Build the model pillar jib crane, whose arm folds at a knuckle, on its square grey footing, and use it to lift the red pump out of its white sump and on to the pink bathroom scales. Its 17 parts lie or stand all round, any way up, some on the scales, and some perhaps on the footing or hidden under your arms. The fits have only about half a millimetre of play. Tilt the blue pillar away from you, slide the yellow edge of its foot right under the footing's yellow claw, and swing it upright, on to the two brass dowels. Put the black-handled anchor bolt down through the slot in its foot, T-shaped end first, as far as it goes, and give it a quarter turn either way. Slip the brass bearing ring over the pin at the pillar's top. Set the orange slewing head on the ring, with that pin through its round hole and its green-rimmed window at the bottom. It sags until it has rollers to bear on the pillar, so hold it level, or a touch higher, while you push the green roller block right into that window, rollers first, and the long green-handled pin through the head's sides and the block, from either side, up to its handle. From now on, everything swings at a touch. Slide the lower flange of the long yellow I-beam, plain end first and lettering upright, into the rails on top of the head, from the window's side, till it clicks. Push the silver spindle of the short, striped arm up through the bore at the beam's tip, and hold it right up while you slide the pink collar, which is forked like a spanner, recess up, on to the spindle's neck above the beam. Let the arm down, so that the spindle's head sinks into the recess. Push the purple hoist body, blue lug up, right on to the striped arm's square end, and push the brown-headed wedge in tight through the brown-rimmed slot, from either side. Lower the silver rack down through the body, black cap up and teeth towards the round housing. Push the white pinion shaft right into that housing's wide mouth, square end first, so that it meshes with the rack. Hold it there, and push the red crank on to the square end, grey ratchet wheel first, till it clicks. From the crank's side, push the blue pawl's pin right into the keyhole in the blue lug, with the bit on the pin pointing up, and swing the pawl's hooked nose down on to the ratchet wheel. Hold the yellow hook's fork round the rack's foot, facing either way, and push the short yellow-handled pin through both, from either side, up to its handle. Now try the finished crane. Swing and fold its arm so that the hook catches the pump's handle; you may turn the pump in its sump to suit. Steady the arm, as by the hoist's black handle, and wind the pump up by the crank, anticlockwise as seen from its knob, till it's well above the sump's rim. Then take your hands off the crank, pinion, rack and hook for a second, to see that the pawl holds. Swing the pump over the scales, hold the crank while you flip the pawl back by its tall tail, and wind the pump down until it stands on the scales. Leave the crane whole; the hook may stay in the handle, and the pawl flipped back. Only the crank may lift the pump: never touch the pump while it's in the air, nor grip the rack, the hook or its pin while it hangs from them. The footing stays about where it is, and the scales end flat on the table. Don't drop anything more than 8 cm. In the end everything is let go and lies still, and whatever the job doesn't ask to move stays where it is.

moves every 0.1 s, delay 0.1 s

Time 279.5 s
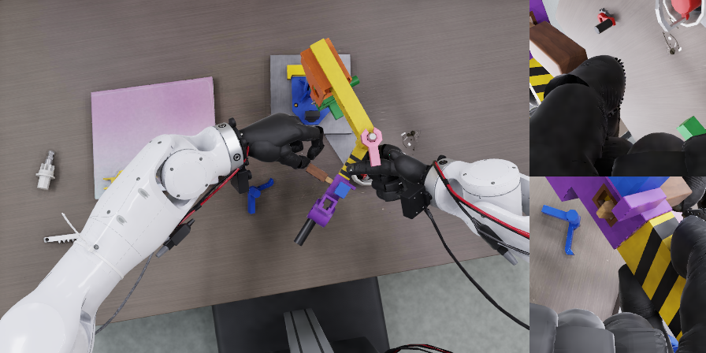C586 R537736269406500534499400497023e641669211 L523735273581525447539544581000e428684206

hold
hold
hold
L498500501
L495500503
